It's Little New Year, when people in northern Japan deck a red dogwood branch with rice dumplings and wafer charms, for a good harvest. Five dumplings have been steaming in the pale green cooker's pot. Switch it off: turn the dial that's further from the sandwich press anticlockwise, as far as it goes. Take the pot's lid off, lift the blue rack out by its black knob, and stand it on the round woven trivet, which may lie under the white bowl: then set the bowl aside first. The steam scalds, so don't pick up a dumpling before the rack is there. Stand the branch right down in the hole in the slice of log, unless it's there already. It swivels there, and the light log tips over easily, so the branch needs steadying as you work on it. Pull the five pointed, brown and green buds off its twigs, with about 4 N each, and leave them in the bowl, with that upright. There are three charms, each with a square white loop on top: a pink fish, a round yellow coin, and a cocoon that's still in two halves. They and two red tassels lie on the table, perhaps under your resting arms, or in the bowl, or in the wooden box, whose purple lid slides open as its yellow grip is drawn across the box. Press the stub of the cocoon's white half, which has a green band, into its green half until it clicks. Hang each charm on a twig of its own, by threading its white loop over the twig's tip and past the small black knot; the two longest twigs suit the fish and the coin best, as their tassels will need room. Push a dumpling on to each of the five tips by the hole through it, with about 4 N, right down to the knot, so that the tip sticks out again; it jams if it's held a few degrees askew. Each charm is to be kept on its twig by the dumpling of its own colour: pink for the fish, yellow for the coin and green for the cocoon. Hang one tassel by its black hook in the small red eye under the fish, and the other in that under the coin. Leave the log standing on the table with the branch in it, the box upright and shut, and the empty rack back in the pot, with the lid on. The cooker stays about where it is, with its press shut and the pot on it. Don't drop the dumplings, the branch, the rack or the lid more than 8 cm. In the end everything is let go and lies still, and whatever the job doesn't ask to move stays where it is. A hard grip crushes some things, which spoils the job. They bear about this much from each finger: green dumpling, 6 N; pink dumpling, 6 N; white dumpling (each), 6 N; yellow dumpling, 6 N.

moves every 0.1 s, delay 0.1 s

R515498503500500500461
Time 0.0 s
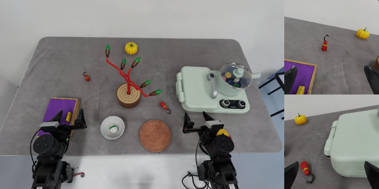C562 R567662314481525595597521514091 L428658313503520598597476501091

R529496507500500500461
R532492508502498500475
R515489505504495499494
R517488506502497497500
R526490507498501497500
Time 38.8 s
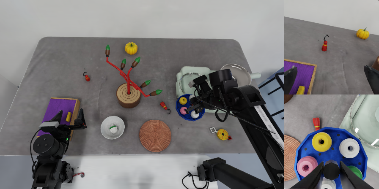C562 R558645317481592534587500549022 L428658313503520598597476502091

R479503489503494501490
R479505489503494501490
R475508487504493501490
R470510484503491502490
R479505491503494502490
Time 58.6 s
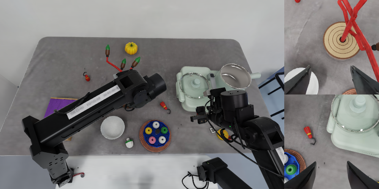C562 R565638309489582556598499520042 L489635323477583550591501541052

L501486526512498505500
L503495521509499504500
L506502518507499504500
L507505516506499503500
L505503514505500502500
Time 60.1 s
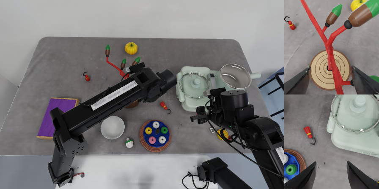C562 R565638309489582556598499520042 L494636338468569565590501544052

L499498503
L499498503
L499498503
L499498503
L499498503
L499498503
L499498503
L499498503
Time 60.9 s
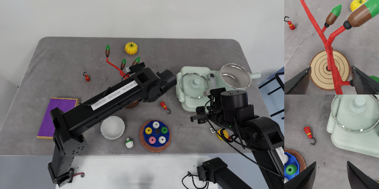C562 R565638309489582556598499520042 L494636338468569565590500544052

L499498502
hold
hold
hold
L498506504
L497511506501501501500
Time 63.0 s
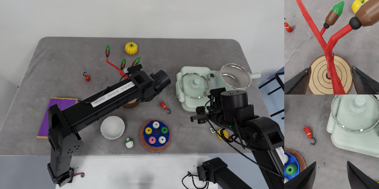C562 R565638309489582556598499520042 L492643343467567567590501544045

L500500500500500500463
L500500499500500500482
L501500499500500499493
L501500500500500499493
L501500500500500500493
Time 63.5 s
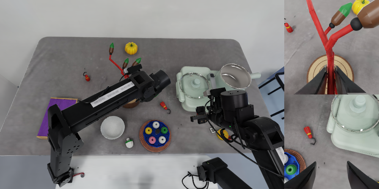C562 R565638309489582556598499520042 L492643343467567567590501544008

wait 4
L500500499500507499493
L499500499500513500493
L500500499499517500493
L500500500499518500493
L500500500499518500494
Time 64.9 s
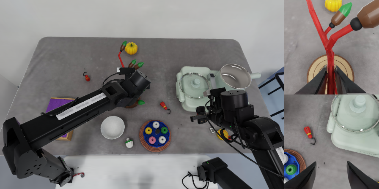C562 R565638309489582556598499520042 L490643342498567574600500503008

L500500499500519500493
L500500499500519500494
L500500499500519501493
L500500499500519501494
L500500499500519500494
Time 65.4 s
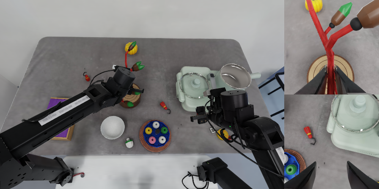C562 R565638309489582556598499520042 L488643342518568571597499476008

L499500499500519500494
L500500499500520500493
L500500499500520500494
L500500499500519500494
L500500498501519500494
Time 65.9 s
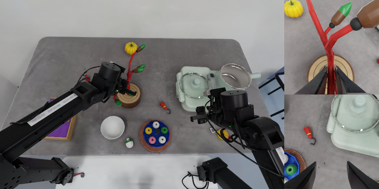C562 R565638309489582556598499520042 L487643342535568564588499453008

L500500498501519500494
L500500499501520500494
L500500499500519500494
L500500499500519500494
L500500499500519500494
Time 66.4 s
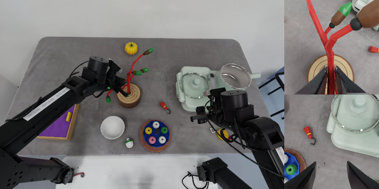C562 R565638309489582556598499520042 L486643343553568551570498429008

L500500499500519500494
L500500499500519500494
L500500499501519500494
L500500499501519500494
L500500499500519500494
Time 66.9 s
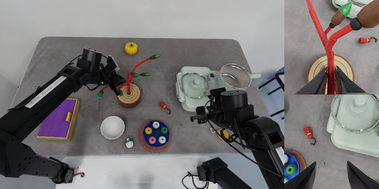C562 R565638309489582556598499520042 L485643344565568534548498412008

L500500500500519500494
L500500500500519499494
L499500499500519499494
L499500499501519499494
L500500499501519499494
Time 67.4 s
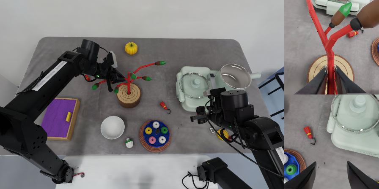C562 R565638309489582556598499520042 L485643345572568515522498403008

L500500499500519499494
L500500499500518499494
L500500499500518499494
L500500498501512499494
L499500498500506498494
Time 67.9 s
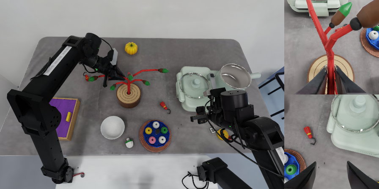C562 R565638309489582556598499520042 L485643346573568496498497400008

hold
hold
hold
hold
hold
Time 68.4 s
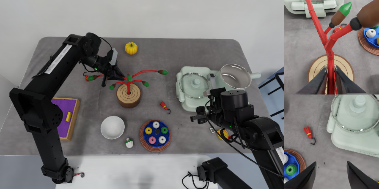C562 R565638309489582556598499520042 L485643346574567493493498400008

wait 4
L501501499
L501501499
hold
L501501499
L501504498
L501505498
L502505499
L502505499
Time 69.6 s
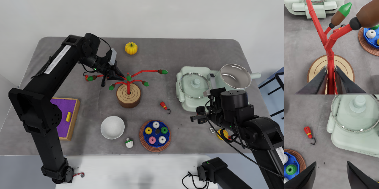C562 R565638309489582556598499520042 L484643346575566494493498400008

L502505499
L502505499
L502505499
L502505499
L502506499
L502506499
L501506499
L501506498
L501506498
L501506499
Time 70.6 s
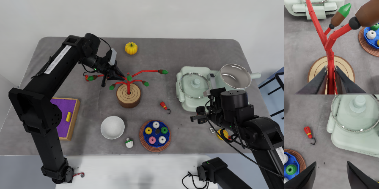C562 R565638309489582556598499520042 L484643346575565494493499400008

L501506499
L500507498
L500507498
L501507499
R490496511502495501492 L500507499
R480492522503490503492 L500507499
R477489525504489504500 L500507499
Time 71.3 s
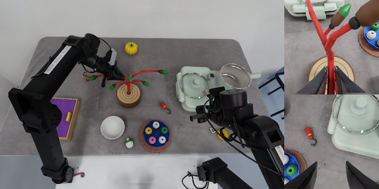C562 R563637311487582556597500523037 L485643346576565494493499400008

R476488525506487505500 L500507499
R474488526508484505500 L500508499
R473488527509482506500 L500507499
R475487526509482506500 L500507499
R476487525510482505500 L500507499499500503493
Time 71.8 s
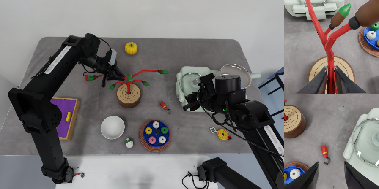C562 R552634323468576557590505544035 L485643346576565494493499400008

R475487525510482505500 L500507499500500503493
R475487525511482505500 L500507499500500503493
R477487524510484505500 L500507499499500503493
R483490517508488503500 L500507499499500503493
R485492514506491502500 L500507499499500503493
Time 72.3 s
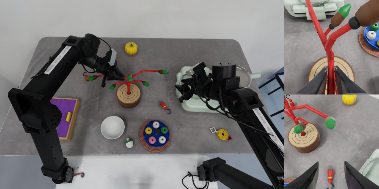C562 R542629334449565556576504565035 L485643346576565494493499400008

R487493513505493502500 L500507499500500503493
R487493512504494502500 L500506499500500503493
R489494509504495502500 L500506499499500503493
R490495507503495501500 L500506499499500503493
R491496506503496501500 L500506500499500503493
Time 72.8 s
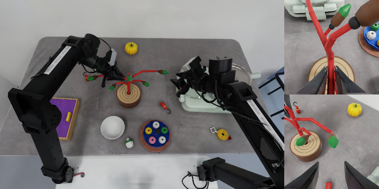C562 R537627339443561555571502571035 L485643346576565494493499400008

R491496506502496501500 L500506500499500503493
R492496506502496501500 L500506499500500503493
R492496506502496501500 L500506499500500503493
R493497503502497501500 L500506499500500503493
R495497502502497501500 L500506499499500503493
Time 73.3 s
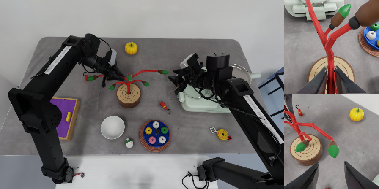C562 R535626342440559555568500574035 L485643346576565494493499400008

R497498501 L500506499499500503493
R497499500 L500506499500500503493
R498499500 L500506499500500503493
R498500501 L500506499499500503493
L500506499499500503493
L500506500500500503493
L500506499500500503493
L500506500500500503493
L500506499499500503493
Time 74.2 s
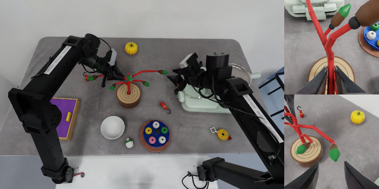C562 R534626342439558554566499575035 L485643346576565494492499400008

L500506499499500503493
L500506500500500503493
L500506500500500503493
R497505506 L499506499499500503493
R495510511 L499506499499500503493
R495508509 L500506499499500503493
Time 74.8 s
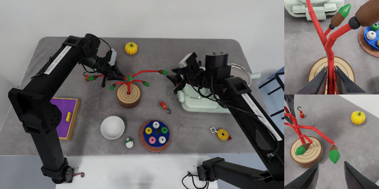C562 R533627344438557554566500575035 L485643346576565494492499400008

R494506507500500501500 L500506500499500503493
R494506508 L500506499499500503493
R494507508 L499506499500500503493
R496505504 L499506499500500503493
R496503503 L499506499500500503493
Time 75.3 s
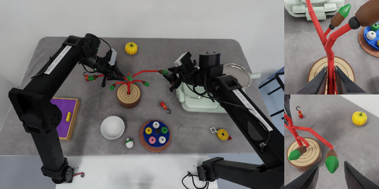C562 R530630347438557553565500576035 L485643346576565494492499400008

R496504504 L499506499499500503493
R496506505 L499506499499500503493
R496506505 L499506499499500503493
R496505505 L500506499499500503493
R498503503 L499506499499500503493
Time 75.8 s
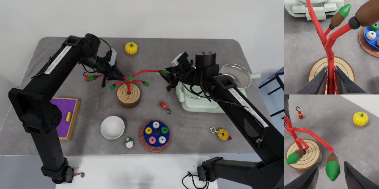C562 R528632349437557553565500576035 L485643346576565494492499400008

R500501502 L499506499499500503493
L499506499499500503493
L500506499499500503493
L499506499500500503493
L499506499500500503493
L499506499499500503493
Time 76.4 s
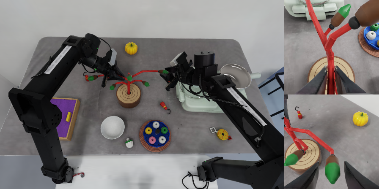C562 R528633349438557554565500576035 L485643346576565494492499400008

L499506499499500503493
L499506499499500503493
R500500500500500500494 L499506499500500503493
R500500500500500500494 L500506499499500503493
R500500500500500500488 L499507499499500503493
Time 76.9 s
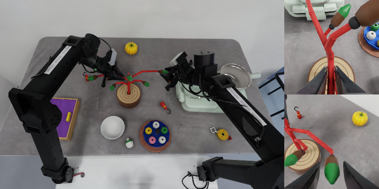C562 R528633349438557554565500576031 L485643346576565494492499400008

R500500500500500500488 L499506499500500503493
R500500500500500500488 L499506499500500503493
R500500500500500500490 L499507499499500503493
R500500499500499500490 L499506499499500503493
R500500499500499500494 L499506499499500503493
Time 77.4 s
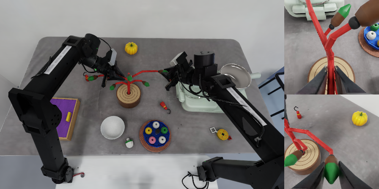C562 R528633350438557554566500576019 L485643346576565494492499400008

R500500499500500500494 L499507499499500503494
R500500499500500500494 L499506499499500503494
R500500499500499500504 L499506499499500503494
L499507499499500503494
L499507499499500503494
L499507499499500503494
L499507499499500503494
L499507499499500503494
L499507499500500503493
R505496495 L499507499499500503493
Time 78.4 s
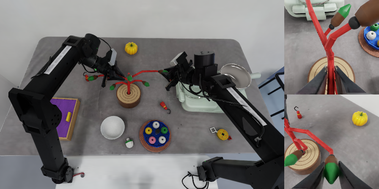C562 R528633349438557554565500576019 L485643346576565494492499400008

R511491490 L499507500499500503493
R515487487 L499507500499500503493
R516486487 L499506500499500503493
R515486487 L498506500499499504493
R515487487 L498506500499499504493
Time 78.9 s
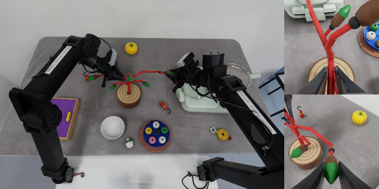C562 R533628345437557553565501576019 L485643346576564493491499400008

R502496482499498499500 L498507500499499504493
R490505478498496497500 L498507500499499504494
R479514477496494495500 L498507500500499504494
R476519480495493493500 L498507500500499504494
R474521482495493492500 L498507500499499504493
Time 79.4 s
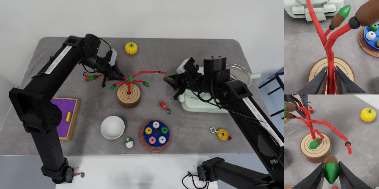C562 R529628336436561547559501580019 L485643346576564493492499400008

R484516489497496494500 L498507500499500504493
R484516489497495493500 L498507500499500504493
R479518487496492491500 L498508500500500504493
R477518485496491491500 L498508499500499504494
R478518485496491490500 L498508500500499504494
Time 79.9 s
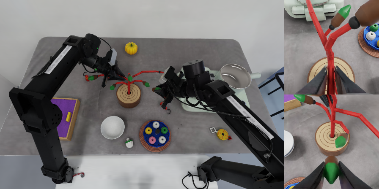C562 R518636328438571534548501588019 L485643346576564493492499400008

R476518485496489489500 L498507500499500504493
R482515488497491491500 L498507500499500504494
R483516487498490490500 L498507500499499504494
R479517485498488488500 L498508500500499504494
R484514488498491491500 L498508500500500504494
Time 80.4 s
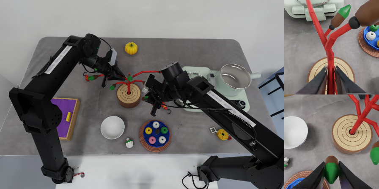C562 R507644322444581519532500595019 L485643346576564493492499400008

R485515488498491490500 L498508500499500504494
R480517487499488488500 L498508500499500504493
R484515488499491491500 L498508500500499504494
R486515488500491490500 L498508500500499504494
R481515487500488489500 L498507500499500504494
